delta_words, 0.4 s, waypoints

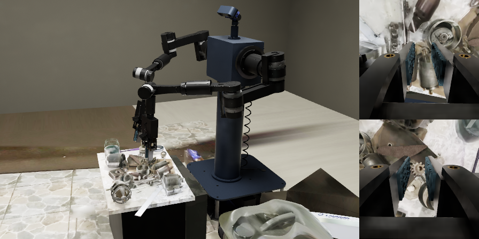R -230 765 1786, -22 96 -18, -56 3 83, 19. L -151 774 1594, -5 100 0, -54 -3 84, 21. Camera 894, 0 34 94, 100 0 0

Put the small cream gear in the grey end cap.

R right 24 down 34 near 81 tipnear 8 ccw 21 tipleft 6 close 12 L tipaway 0 close 1
